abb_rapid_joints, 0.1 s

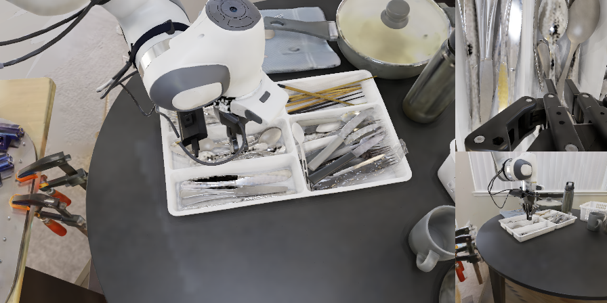R joints 7 34 5 -123 -7 157 13, 544 132 75, 0 0 -100, -12 99 0, 16. Camera 517 -243 766, 1 45 -89, 100 -6 -2
MoveAbsJ [7.5,33.8,5.5,-123.2,-7.4,157.1,12.7], vmax, fine, tool0;
g_MoveTo 16.3;

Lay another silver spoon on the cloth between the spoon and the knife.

MoveAbsJ [7.8,35.9,5.1,-122.5,-7.9,158.3,12.6], vmax, fine, tool0;
g_MoveTo 17.0;
